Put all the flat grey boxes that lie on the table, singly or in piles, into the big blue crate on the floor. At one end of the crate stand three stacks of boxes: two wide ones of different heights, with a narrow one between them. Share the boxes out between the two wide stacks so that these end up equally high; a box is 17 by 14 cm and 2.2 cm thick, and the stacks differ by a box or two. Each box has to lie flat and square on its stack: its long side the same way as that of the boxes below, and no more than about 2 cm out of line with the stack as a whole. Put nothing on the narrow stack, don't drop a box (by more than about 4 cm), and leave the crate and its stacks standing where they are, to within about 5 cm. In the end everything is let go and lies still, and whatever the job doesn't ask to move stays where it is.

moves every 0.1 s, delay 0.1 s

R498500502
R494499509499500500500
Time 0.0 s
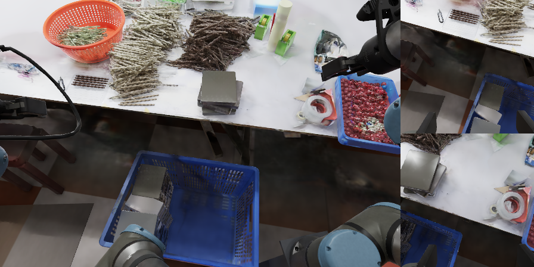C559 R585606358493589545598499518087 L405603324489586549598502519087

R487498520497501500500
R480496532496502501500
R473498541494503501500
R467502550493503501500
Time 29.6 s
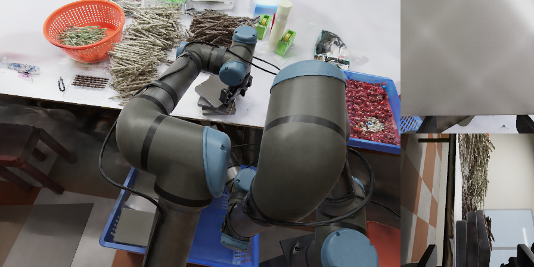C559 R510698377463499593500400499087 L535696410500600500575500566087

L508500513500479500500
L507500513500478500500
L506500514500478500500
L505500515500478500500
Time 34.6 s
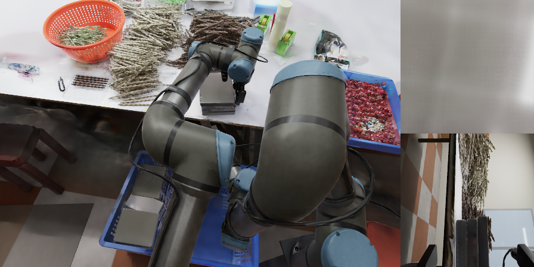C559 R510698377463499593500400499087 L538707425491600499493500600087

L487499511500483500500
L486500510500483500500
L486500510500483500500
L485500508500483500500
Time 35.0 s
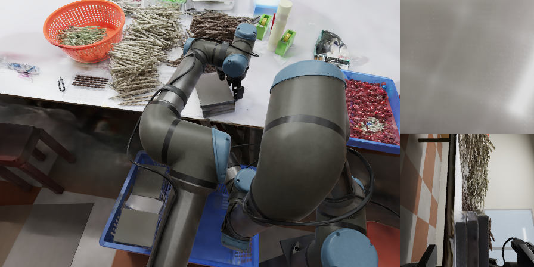C559 R510698377463499593500400499087 L533707429492600498472500596087

L485500507500483500500
L484500507500483500500
L484500506500483500500
L484500506500483500500
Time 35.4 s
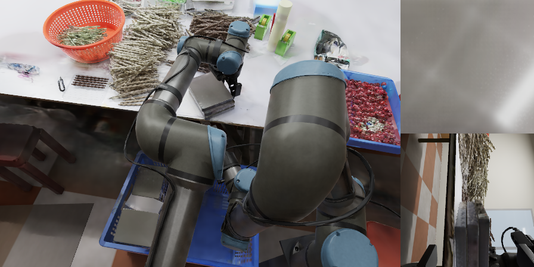C559 R510698377463499593500400499087 L528707431492600496453500588087

L484500504500483500500
L484498504500482500500
L483498503500482500500
L483498502500483500500
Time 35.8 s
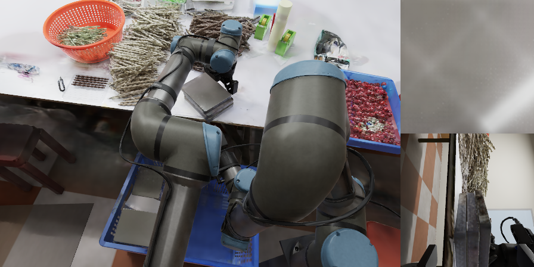C559 R510698377463499593500400499087 L522708432493600494434500576087

L483498501500483500500
L484498500500483500500
L484498500500482500500
L483498499501483500500
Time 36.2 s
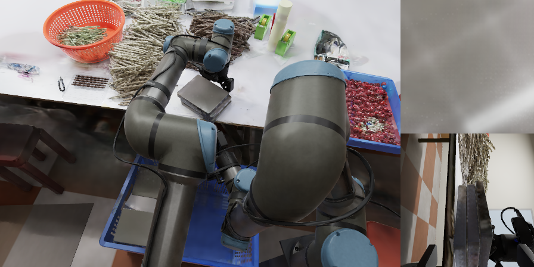C559 R510698377463499593500400499087 L517708432495600492420500560087

L483497498501483500500
L483497497500483500500
L484497496500483500500
L484498496500483500500
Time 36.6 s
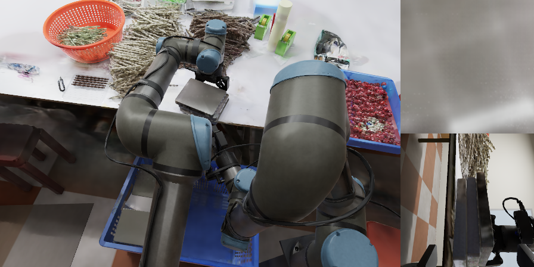C559 R510698377463499593500400499087 L511707431496600492409500541087

L485498494501483500500
L485498494500482500500
L486498493500482500500
L486498493500483500500
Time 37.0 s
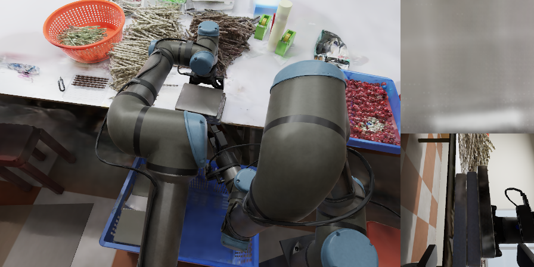C559 R510698377463499593500400499087 L506708429498600491402500520087

L486498491501483500500
L487498490500483500500
L488498491500484500500
L492498494500489500500
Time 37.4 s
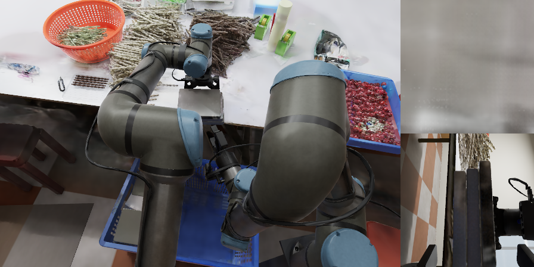C559 R510698377463499593500400499087 L501708426500600491400500499087

L493498494501490500500
L493497494500490500500
L492498493500489500500
L493498494500490500500
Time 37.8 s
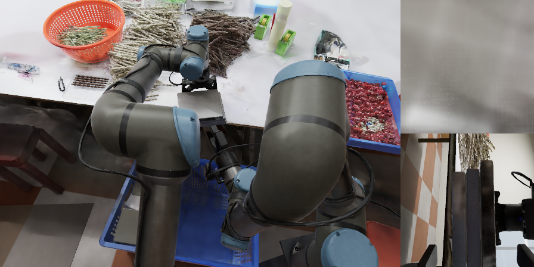C559 R510698377463499593500400499087 L498707423501600491401500485087

L495499493501491500500
L495498494501491500500
L495498494500492500500
L496498497500494500500
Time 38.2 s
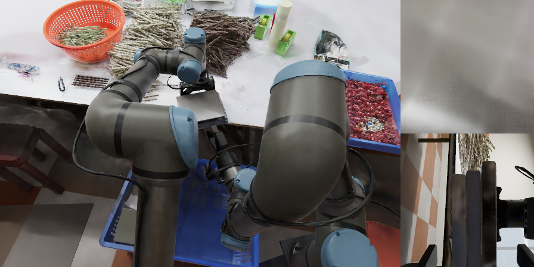C559 R510698377463499593500400499087 L497708421502600492403500474087

L497494503
L497490509
L496486512
L496491509
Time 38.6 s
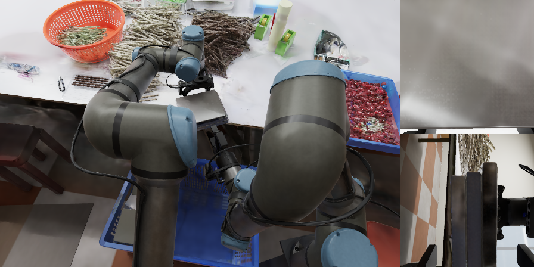C559 R510698377463499593500400499087 L496705422502600492405500470087

L498495505
L499499502
hold
hold
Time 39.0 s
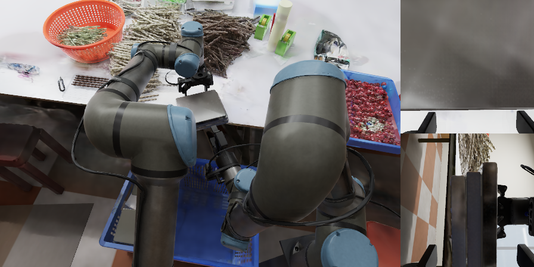C559 R510698377463499593500400499087 L495703423502600492405500470087

L489483500
L464440497502497500500
L431386487504493501500
L445408488504494501500
L437397474504494501500
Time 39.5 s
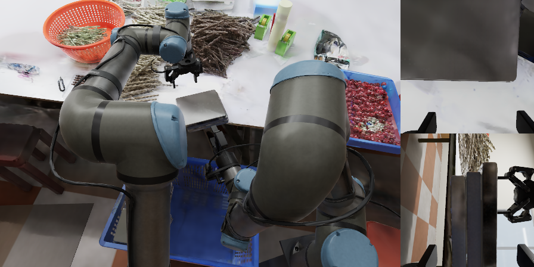C559 R510698377463499593500400499087 L480680421502600494406500466087

L433390460504493502500
L441402463503493501500
L456424463502495502500
L471451472501497501500
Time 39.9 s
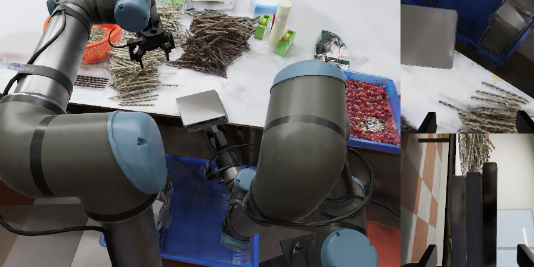C559 R510698377463499593500400499087 L460646409501600498409500458087

L475458477502497501500
L494489493
hold
hold
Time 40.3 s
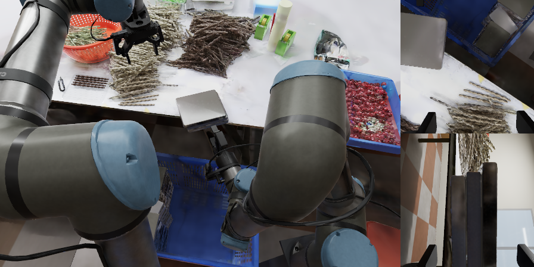C559 R510698377463499593500400499087 L453635403500600500410500456087

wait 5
R498500505500501500500
R496500510500502500500
R494500514
R494500514500503500500
R494500514
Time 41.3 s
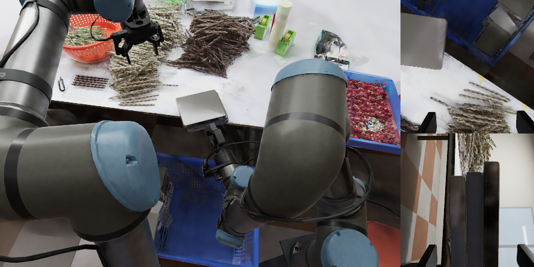C559 R508698380465499594500400499087 L453634402500600500410500456087

R494501514500503500500
R494501515500503500500
R493500515500503500500
R494500514500503500500
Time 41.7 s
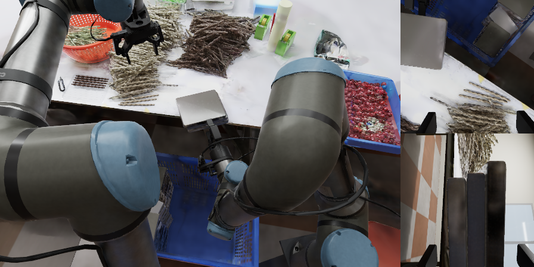C559 R506698385468499595501400499087 L453634402500600500410500456087

R495500513
R495501512500503500500
R496500510
R497500508
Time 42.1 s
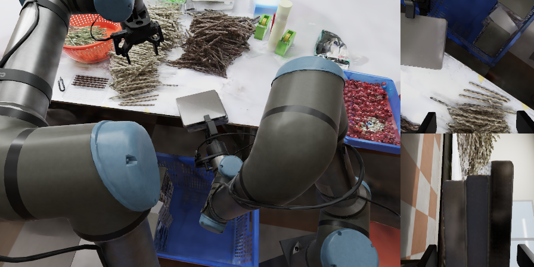C559 R504698390471499596501400499087 L453634402500600500410500456087

R497500508
R498500506500500500460
R499499503500501500460
R501499500500501500460
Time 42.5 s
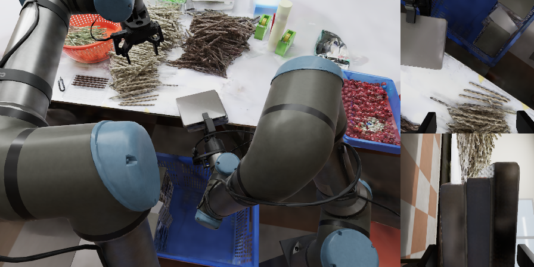C559 R502698392472499596501400499079 L453634402500600500410500456087

R500498500500500500460
R499498500500500500460
R499497501500500500460
R501492500500500500460
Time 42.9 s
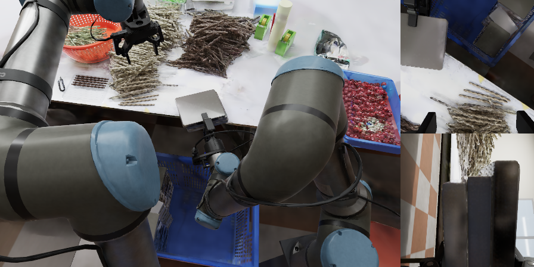C559 R502698392472499596500400499064 L453634402500600500410500456087

R499486498
R500483497
R500483497
R500484497
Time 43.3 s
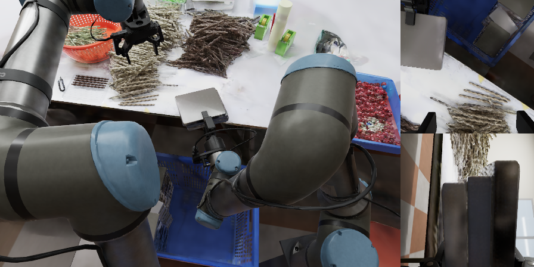C559 R502694391472499596500400499064 L453634402500600500410500456087

R500489498
R500496499
hold
hold
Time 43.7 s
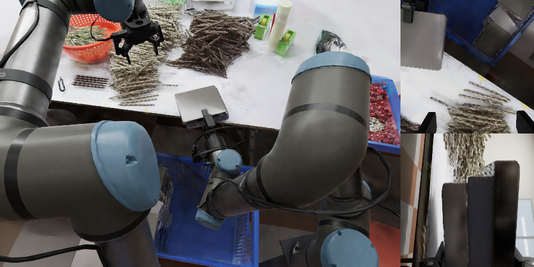C559 R502690391472499596500400499064 L453634402500600500410500456087

R480498480500492500490
R442496432500474500490
R415493385500458500490
R440494413500469500490
R465495438500479501490
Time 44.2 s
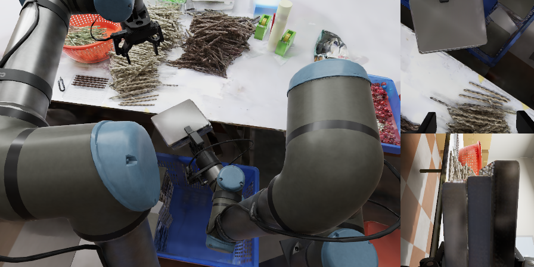C559 R483689365443499582500400499064 L453634402500600500410500456087

R488498478500493501490
R491499481500494501490
hold
hold
